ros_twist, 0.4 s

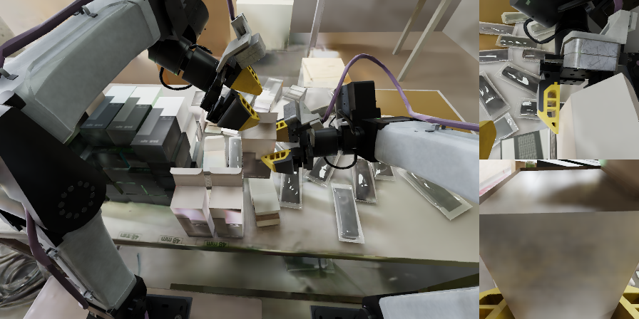R 292 -27 207, 4 98 -21, 99 0 15, 48. L 319 1 298, -7 -83 -55, -100 3 8, 94. Camera -17 -1 550, 62 7 -78, 6 -100 -4

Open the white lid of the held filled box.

right_twist: {linear: {x: 0.000, y: 0.001, z: -0.001}, angular: {x: 0.00, y: 0.00, z: 0.00}}
right_gripper: {position: 0.044}
left_twist: {linear: {x: 0.039, y: -0.001, z: 0.005}, angular: {x: -0.01, y: 0.00, z: 0.01}}
left_gripper: {position: 0.094}
